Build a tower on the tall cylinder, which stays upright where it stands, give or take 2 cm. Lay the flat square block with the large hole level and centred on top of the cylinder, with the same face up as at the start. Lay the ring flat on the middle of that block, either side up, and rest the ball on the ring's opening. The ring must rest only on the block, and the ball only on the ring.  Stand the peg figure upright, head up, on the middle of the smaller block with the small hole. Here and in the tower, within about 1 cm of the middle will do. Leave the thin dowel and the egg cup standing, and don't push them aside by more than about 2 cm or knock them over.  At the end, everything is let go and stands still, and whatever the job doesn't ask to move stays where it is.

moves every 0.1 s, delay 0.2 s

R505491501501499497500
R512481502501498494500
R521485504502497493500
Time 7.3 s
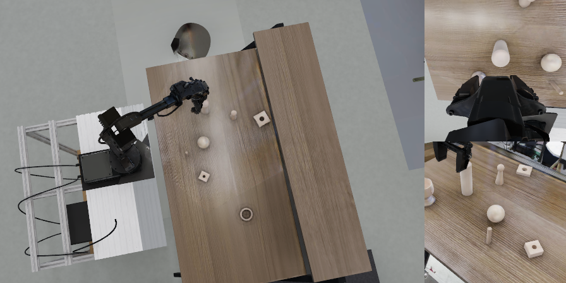C579 R481808342489599503478495597051

R527492505503497492500
R532499503502497491500
R536504501502497491500
R537508500502497492500
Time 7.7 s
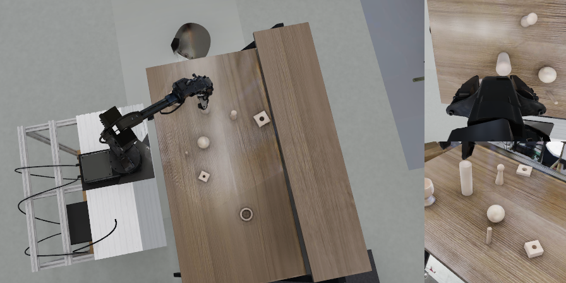C579 R488803344498600507471492596051

R536509498501498492500
R536510495501498491500
R535510493502498491500
R534509490502498492500
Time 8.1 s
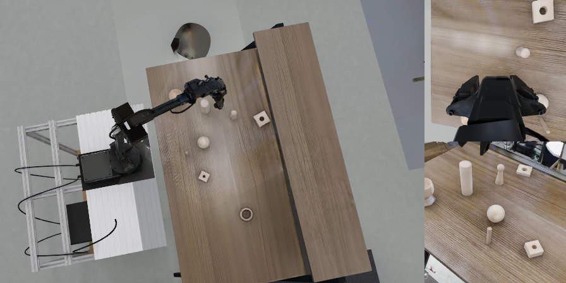C579 R501806345509599511464493593051

R534509487502498492500
R534509485502499492500
R533509483502499492500
R532510483503499492500
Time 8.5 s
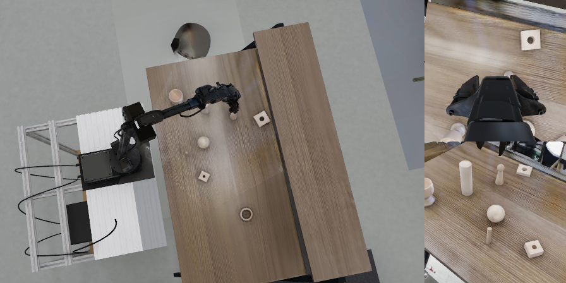C579 R515810342523596514457497590051

R532511482503499492500
R531513482503499492500
R529514482502499492500
R518510487501500496500
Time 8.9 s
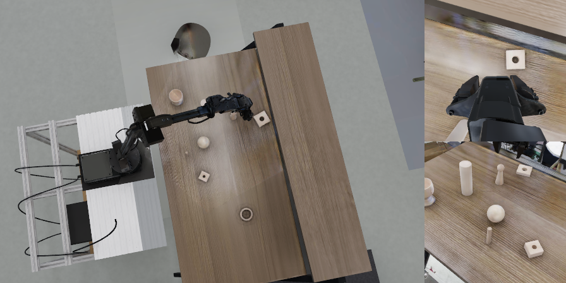C579 R527814337533592520451499587051

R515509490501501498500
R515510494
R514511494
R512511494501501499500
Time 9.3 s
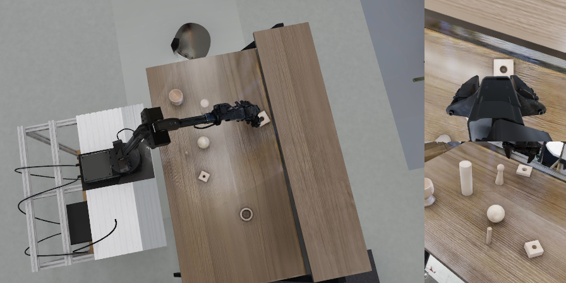C579 R532818334537590522450500586051

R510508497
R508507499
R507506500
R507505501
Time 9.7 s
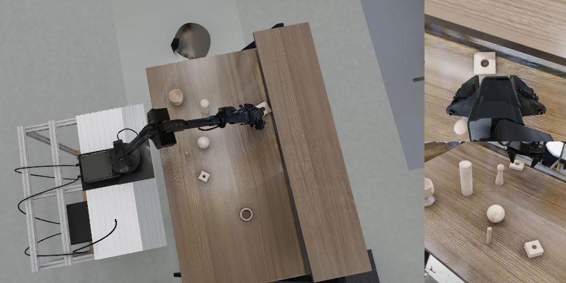C579 R535823333537590522450500586051

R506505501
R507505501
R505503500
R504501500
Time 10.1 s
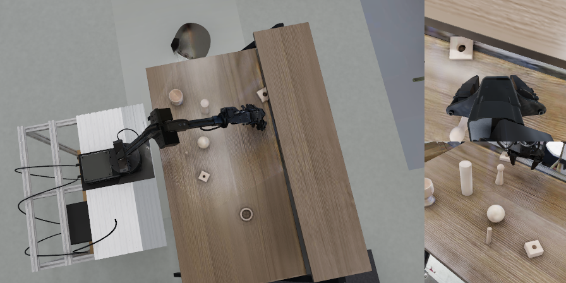C579 R537825333537590522450500587051

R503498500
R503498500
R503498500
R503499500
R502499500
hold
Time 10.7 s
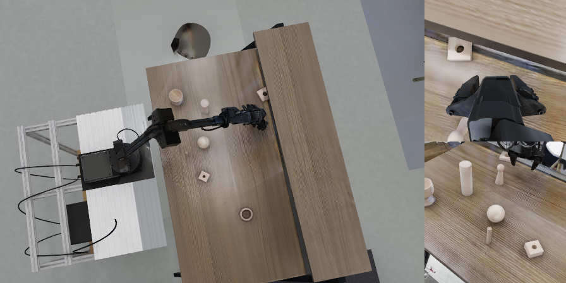C579 R537825334538590522450500587051

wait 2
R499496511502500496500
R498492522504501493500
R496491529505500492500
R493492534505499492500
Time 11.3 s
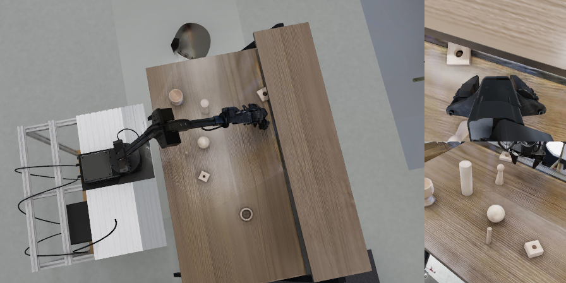C579 R539825335543587523452500588051

R493493525503499495500
R494496521502498496500
R497498520503499494500
R497500519503499495500
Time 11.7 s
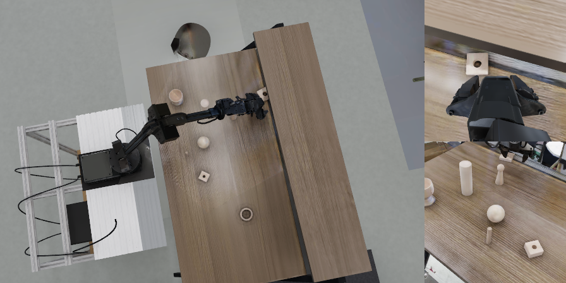C579 R538823345550582528452500588051

R496500516502499497500
R498501513
R500502511500499499500
R500504510500499499500
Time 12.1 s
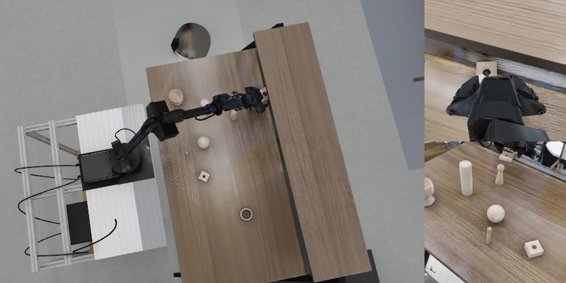C579 R538822350555578531453499588051

R501505510501499498500
R502504509
R501504509500499499500
R499502506
